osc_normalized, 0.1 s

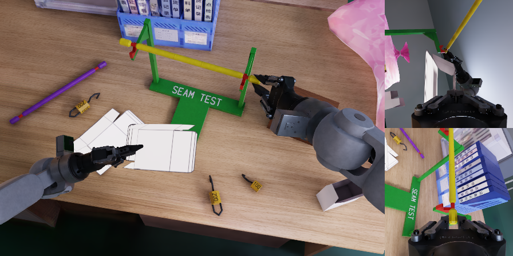R 572 -42 333, 63 52 -58, 71 -7 70, 15. L 408 188 214, 30 -84 46, -26 39 88, 2. Camera 92 -6 1163, 38 8 -92, 21 -98 0

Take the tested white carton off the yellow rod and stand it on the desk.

[0.001, 0.000, -0.008, 0.000, 0.000, 0.000, 1.00, 0.000, 0.000, 0.000, 0.000, 0.000, 0.000, 0.99]
